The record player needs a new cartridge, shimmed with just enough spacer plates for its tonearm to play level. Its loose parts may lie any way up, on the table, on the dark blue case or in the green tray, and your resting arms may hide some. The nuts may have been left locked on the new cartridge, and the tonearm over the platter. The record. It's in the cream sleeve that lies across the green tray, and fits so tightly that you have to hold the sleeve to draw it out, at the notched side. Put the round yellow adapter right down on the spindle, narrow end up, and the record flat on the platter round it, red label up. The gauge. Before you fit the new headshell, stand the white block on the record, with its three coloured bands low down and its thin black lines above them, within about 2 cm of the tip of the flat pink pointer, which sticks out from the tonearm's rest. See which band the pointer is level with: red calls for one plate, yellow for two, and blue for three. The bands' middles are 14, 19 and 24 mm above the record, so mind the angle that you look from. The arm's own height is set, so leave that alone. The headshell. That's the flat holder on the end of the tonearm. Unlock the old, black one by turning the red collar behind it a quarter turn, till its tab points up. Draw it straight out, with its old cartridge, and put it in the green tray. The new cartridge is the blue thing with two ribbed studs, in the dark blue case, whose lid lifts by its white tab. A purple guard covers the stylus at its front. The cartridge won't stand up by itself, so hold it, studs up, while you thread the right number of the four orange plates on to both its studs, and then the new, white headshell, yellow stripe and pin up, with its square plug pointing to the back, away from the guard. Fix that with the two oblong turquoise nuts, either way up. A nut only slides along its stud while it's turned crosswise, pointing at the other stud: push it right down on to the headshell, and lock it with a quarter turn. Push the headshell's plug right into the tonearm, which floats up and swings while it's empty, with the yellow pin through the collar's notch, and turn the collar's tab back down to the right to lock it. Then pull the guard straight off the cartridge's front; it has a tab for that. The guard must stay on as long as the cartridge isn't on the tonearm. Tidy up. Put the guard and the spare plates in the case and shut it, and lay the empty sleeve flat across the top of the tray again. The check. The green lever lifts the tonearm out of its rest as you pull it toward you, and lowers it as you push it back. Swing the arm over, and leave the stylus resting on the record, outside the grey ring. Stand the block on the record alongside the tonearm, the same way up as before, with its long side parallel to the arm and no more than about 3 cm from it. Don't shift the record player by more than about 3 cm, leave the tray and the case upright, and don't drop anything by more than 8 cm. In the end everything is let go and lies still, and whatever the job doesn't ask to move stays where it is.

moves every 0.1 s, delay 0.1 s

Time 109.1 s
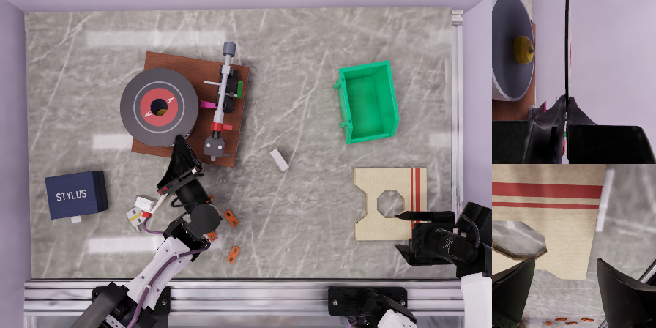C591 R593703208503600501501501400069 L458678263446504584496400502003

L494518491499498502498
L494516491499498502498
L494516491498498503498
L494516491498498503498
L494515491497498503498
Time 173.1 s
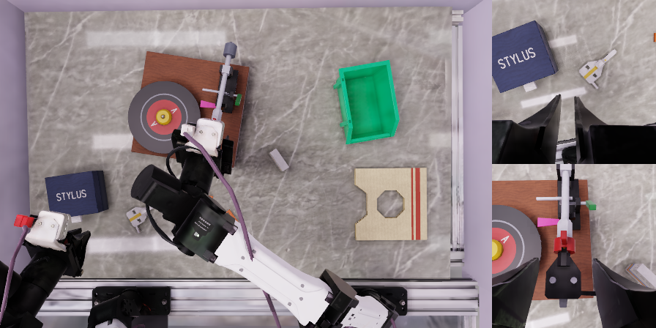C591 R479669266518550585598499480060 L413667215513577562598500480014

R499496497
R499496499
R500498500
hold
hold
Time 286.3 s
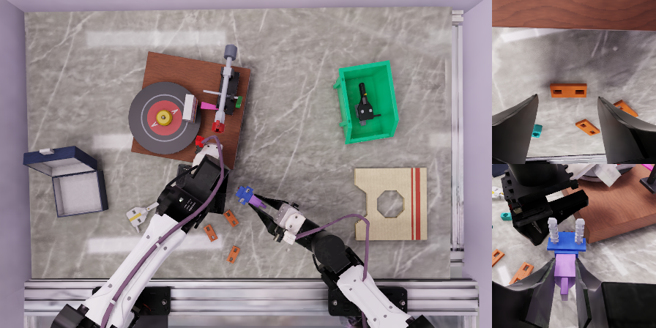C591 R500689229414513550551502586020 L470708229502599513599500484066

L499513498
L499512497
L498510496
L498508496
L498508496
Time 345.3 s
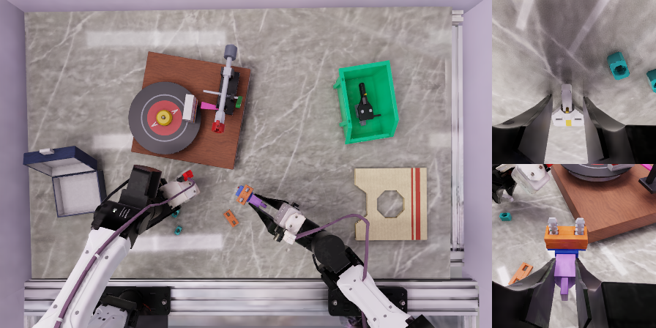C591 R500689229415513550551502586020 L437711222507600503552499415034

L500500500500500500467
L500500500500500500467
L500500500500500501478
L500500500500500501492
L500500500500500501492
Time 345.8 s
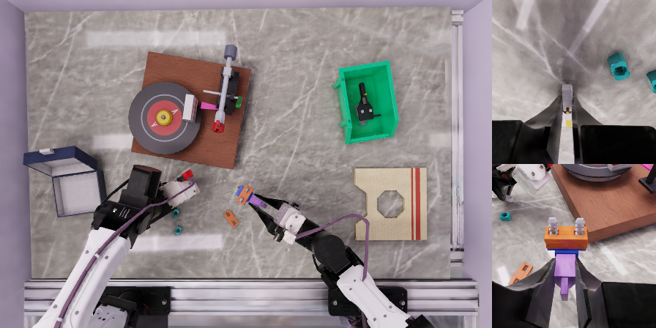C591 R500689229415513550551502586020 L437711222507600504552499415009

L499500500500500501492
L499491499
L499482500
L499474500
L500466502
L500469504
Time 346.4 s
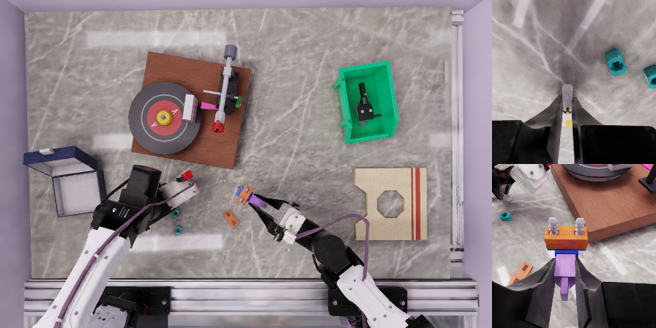C591 R500689229415513550551502586020 L436709221507600502553498415009

L500475504
L500483502
L500487501
L500488504
L501488505
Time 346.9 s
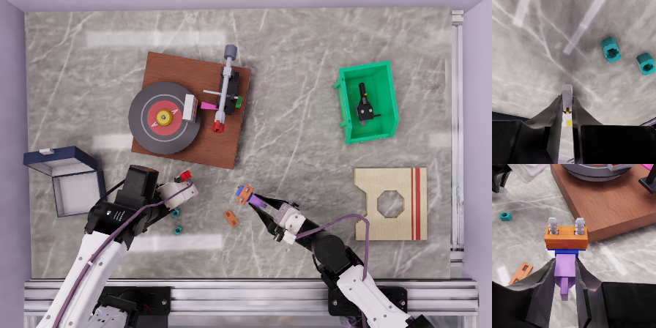C591 R500689229415513550551502586020 L436705221507600501553498415009

L501489506503500500492
L500491504
L500496502
hold
hold
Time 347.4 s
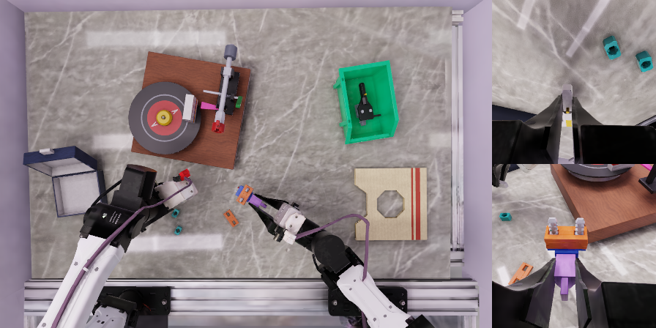C591 R500689229415513550551502586020 L437702222507600504553500415009

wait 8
L506497502499492500492
L512493504497484500492
L518489507496477500492
L520488508495472500492
L520488504494470501492
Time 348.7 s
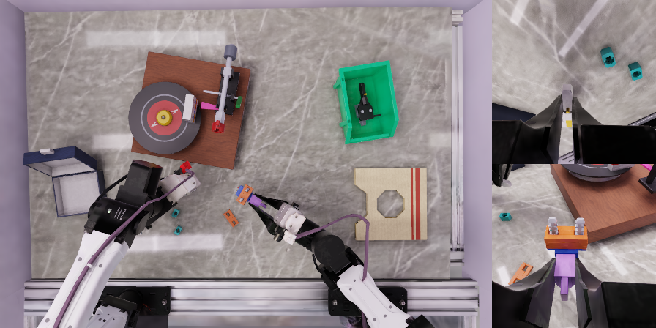C591 R500689229415513550551502586020 L441700224507600504563499422009

L519489501493469501492
L519488500493468501492
L518488501493468501492
L518488501493468501492
L519488502493468501492
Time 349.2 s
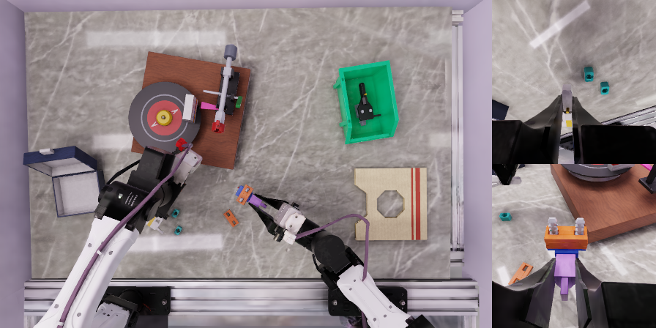C591 R500689229415513550551502586020 L449695228506600502585495448010

L520488501493468501492
L521488501493468501492
L521488501493468501492
L521488501492468501492
L520489501492468501492
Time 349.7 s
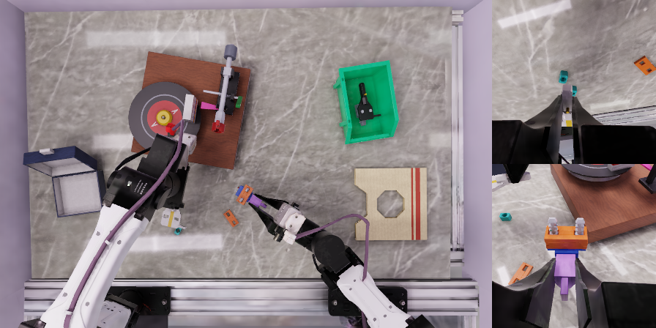C591 R500689229415513550551502586020 L456690231506600500598494482010

L521489500492468500492
L521489500492468500492
L522488500492468500492
L523487501492468499492
L523488500491468499492
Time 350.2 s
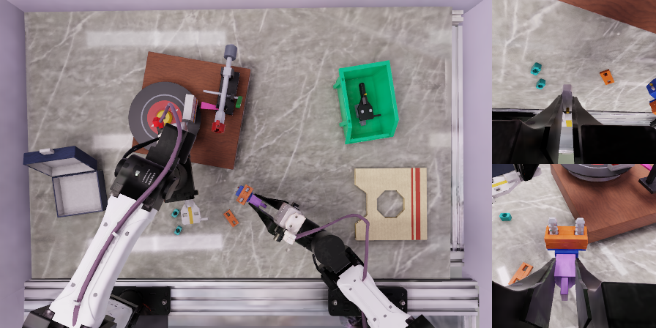C591 R500689229415513550551502586020 L464686234506600497598495518010

L523488500491468499492
L523488500491468499492
L523488501491468499492
L523488500491468499492
L523488501491468500492
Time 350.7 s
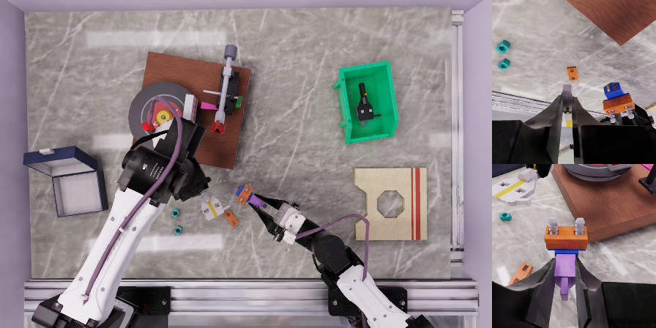C591 R500689229415513550551502586020 L473681237509599495584496555010

L522489501491469500492
L516492499492477500492
L514494498492478500492
L512496498492480500492
L513496499493481499492
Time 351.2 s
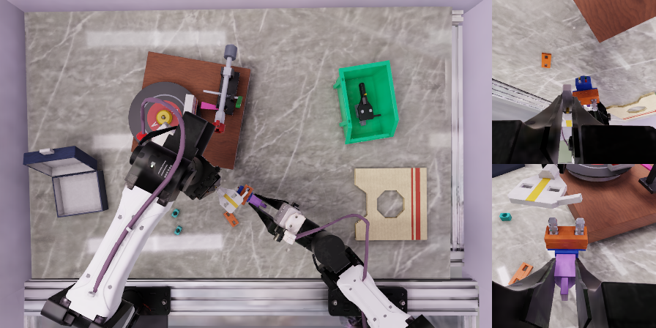C591 R500689229415513550551502586020 L479677239510599493564499577010

L511497498494485499492
L508501497495489499492
L505505497495492499492
L505508498496494499492
L505511498496495499492
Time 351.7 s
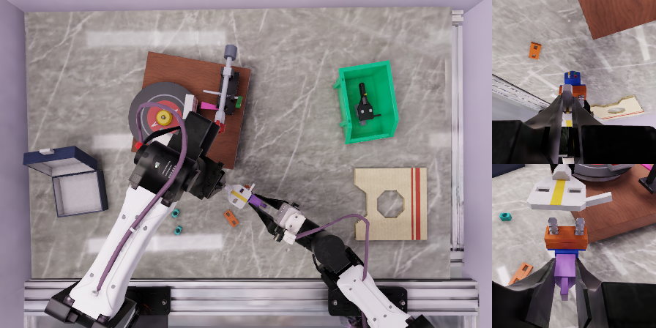C591 R500689229415513550551502586020 L482677239511599492554500584010

L505513498496495499492
L504512496496497499492
L503510496496498499492
L502508496496499499492
L502507496496499499492
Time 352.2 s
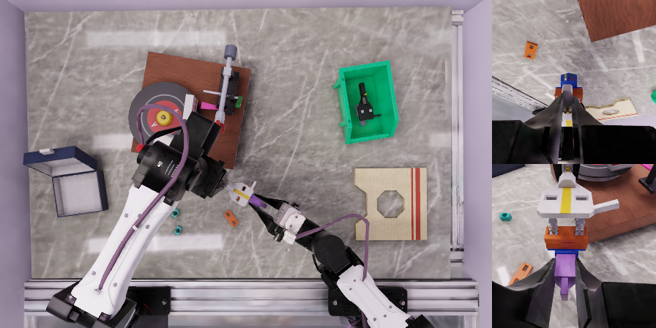C591 R500689229415513550551502586020 L482678240512599492551501586010

L502507496496499499492
L501507496496500500492
L501506496497500500492
L500505497
L500503498
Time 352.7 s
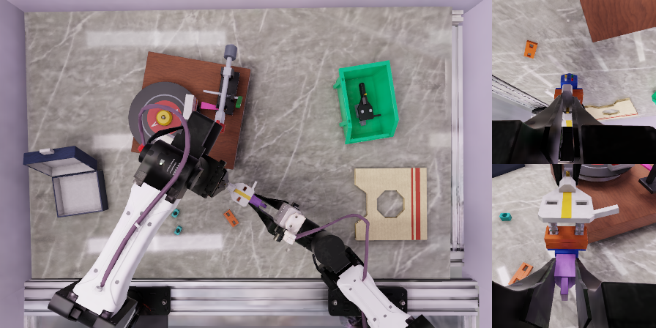C591 R500689229415513550551502586020 L483680239512599490550503587010

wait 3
L501500500
L502501500
L502502500
L502503500
L501504500
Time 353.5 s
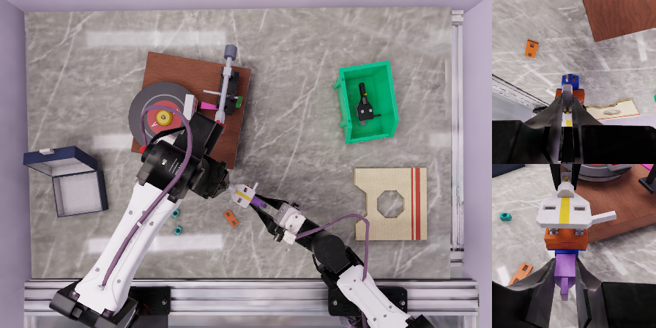C591 R500689229415513550551502586020 L483680239513599489550503586010

L500504500
L500504500
L500504500
L500504500
L500504500
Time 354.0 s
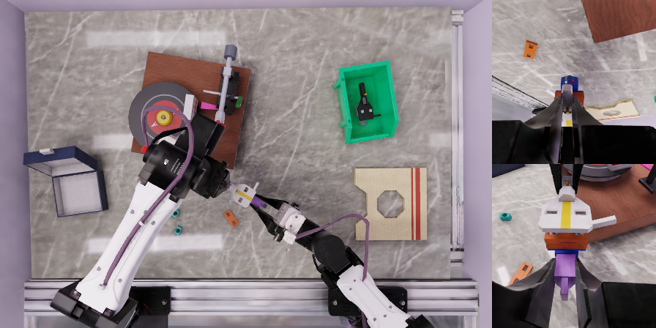C591 R500689229415513550551502586020 L484682238513599489550503586010

L500503500
L500503500
L500503499
L500502499
hold
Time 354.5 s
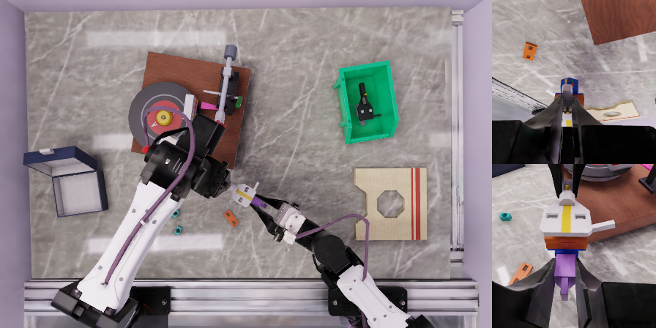C591 R500689229415513550551502586020 L484682238513599489550503586010

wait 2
L499502500
L499505499
L500506499
L500507500
L501505500
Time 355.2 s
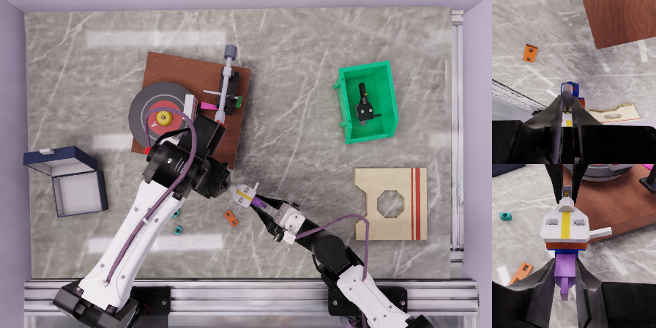C591 R500689229414513550551502586020 L484685238512599488550504586010

L501505500
L501502501
L500500501
R500498501
R500498501
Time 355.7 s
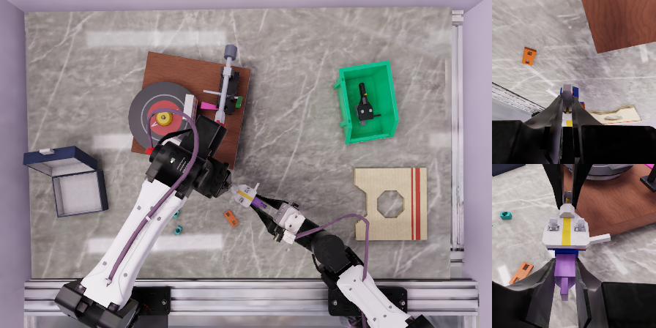C591 R500689229414513550551502586020 L484687238513599488550504586010

R500498501 L499498501
R500498501 L499498501
R500498501 L499498501
R500498501 L499498500
R500498501 L500498500
R500498501 L500498500
R500497501 L500497500
R500497501 L500497500
R500497501 L500497500
R500497501 L500497500501500500514
R500497501 L500497500500500500510
R500498501 L500497500500500500509
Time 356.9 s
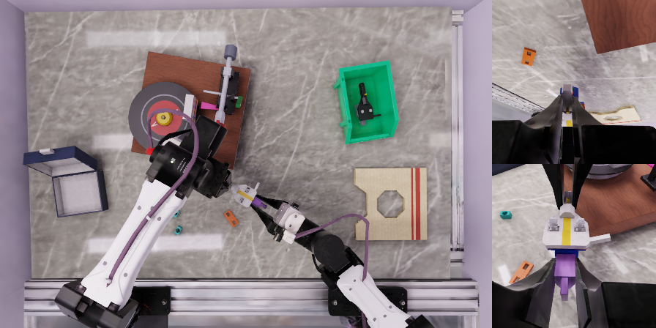C591 R500689229414513550551502586020 L484687238513599488550504586015

L499497501
L499497501
R500502499 L499497501
R500502499 L498493501
R500502499 L498489502
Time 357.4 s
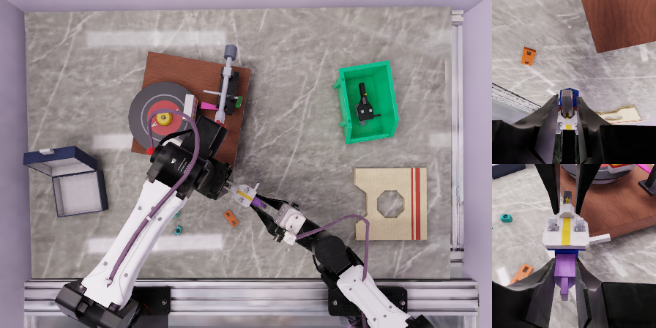C591 R499688229414512550551501586020 L485687238513599488550504586020

R500502500 L497485502
R500503500 L497483503
R500502500 L495485502
R500502500 L494485502
R500502500 L494483501
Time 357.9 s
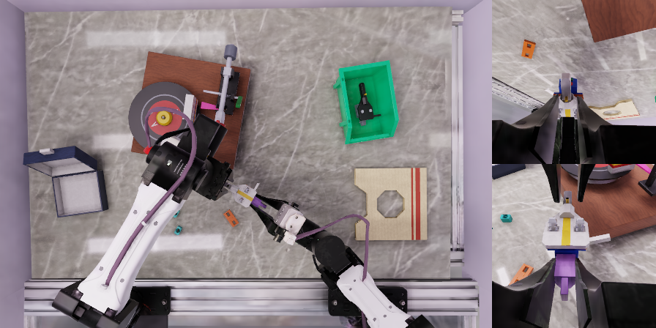C591 R499688229414512550551502586020 L485682238513599490550502586020

L494480500499501501500
L489484496501508502500
L483490492502516503500
L478500489504522504500
L475502488506526504500
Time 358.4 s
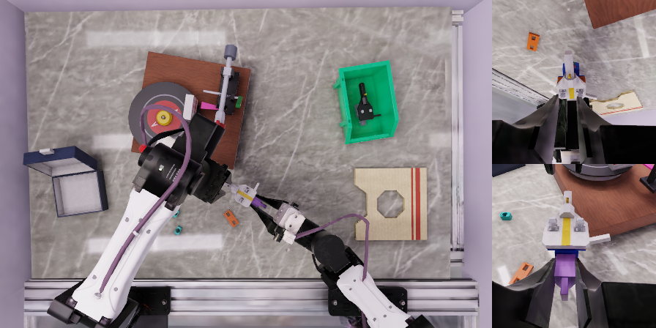C591 R499689229414513550551502586020 L484675237513599491556500583020

L473506488507528503518
L474510491508529503518
L476515495509529502514
L476518497510529502500
L477519498510529502500
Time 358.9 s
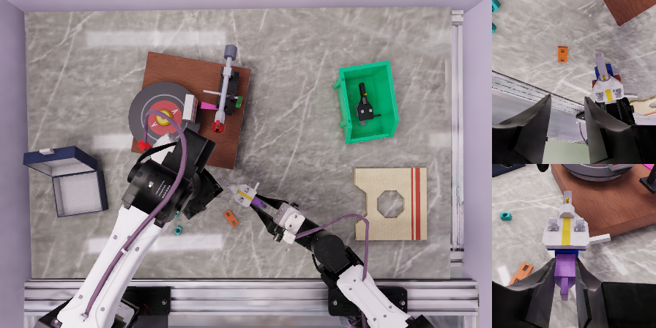C591 R499689229414513550551502586020 L475677230507600494580498560037

L478518500511529502500
L478517501511530502500
L478518501511530502500
L478518500511530502500
L478518500511529502500
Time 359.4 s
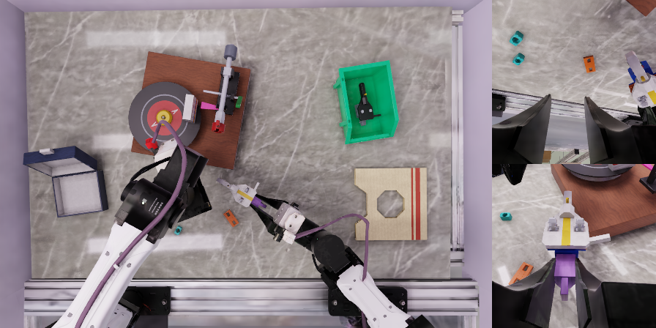C591 R499689229414513550551502586020 L468682225505600501595495531037

L479518501511529502500
L479518502511529501500
L479519503511529502500
L479520502511529502500
L480521502511530502500
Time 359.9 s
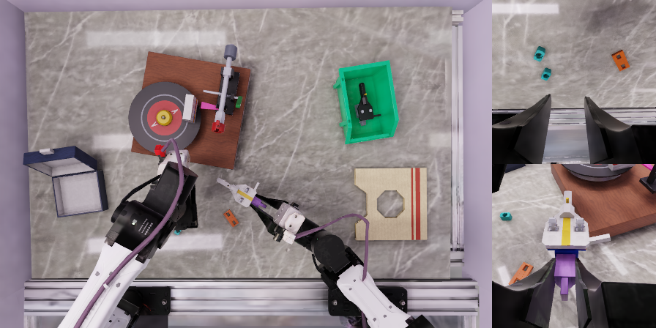C591 R499689229414513550551502586020 L461686221505600507600495502037

L480522502511530502500
L481525503511529502500
L483526505511526502500
L487524507510522501500
L492522511508516501500
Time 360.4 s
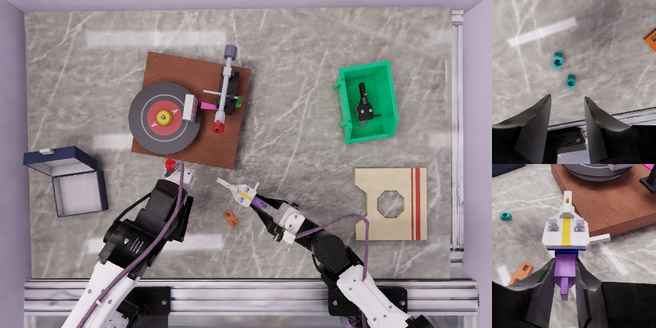C591 R499689229414513550551502586020 L454694216507599514595497470037

L495520513507511500500
L497519513505507500500
L497518510504505500500
L498517509503504500500
L498517508503504500500
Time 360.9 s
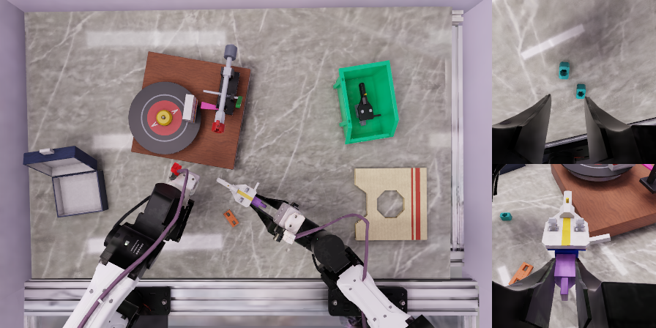C591 R499689229414513550551502586020 L452699217509598518592499460037

L498517507502503500500
L497517507502503500500
L498514507
L498512506
L499510506
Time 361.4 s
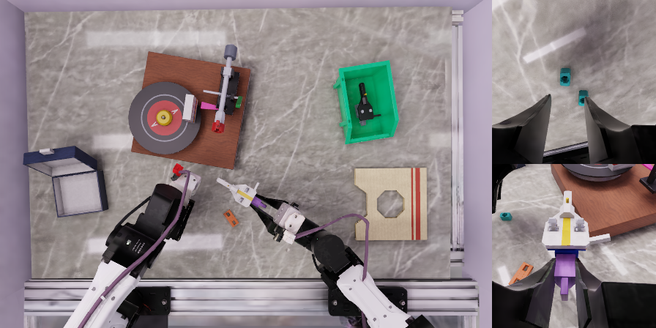C591 R499689229414513550551502586020 L452701217509598519591499458037

L498509505
L498509505
L498509504
L498509504
L499508502
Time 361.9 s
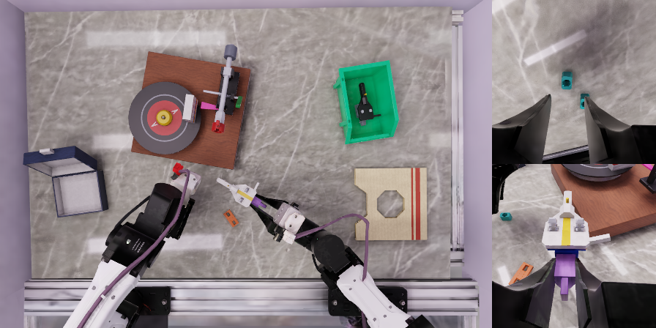C591 R499689229414513550551502586020 L452702218510597520590500457037

L500505501
hold
hold
hold
hold
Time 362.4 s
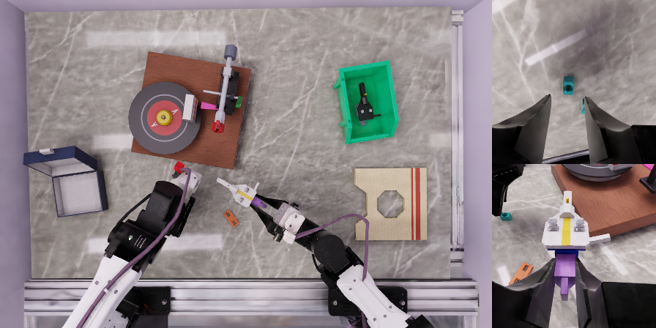C591 R499689229414513550551502586020 L452704219510598520590500457037

hold
L500504499499502501500
L500509499499505501500
L500509499499505501500
L500511499500504500500
L501509500
L502509501
L502507501
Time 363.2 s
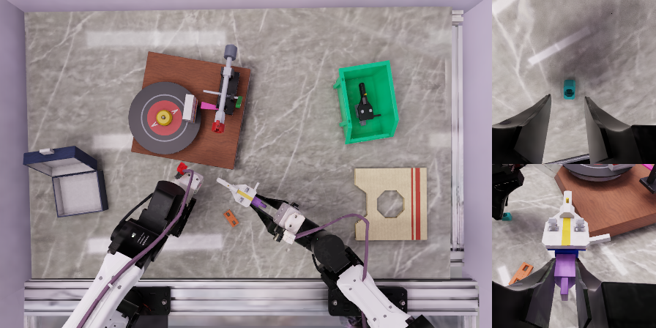C591 R499689229414513550551502586020 L451708218509598519588501453037

L502508502
L502508501
L502507501
L501505501
L501502501
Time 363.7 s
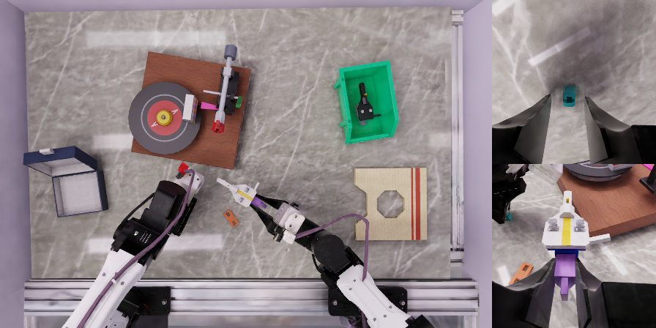C591 R499689229414513550551502586020 L451710218509598519588501453037

hold
hold
hold
L501501499499501500463
L501501500499501500463
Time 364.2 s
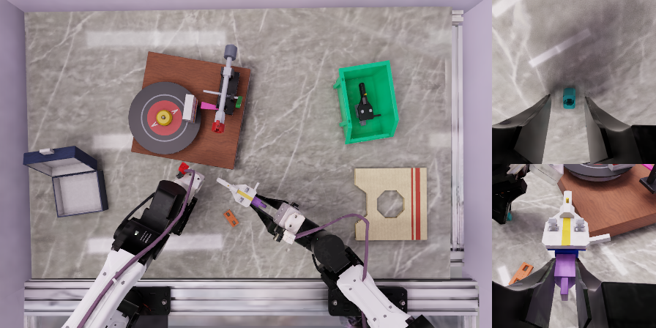C591 R499689229414513550551502586020 L451710219509598520588501453031

L501500500500501500475
L500500500500500500489
L500500500500500500489
L500500500500500500489
L500492500
L500483500
L500474500
L500466501
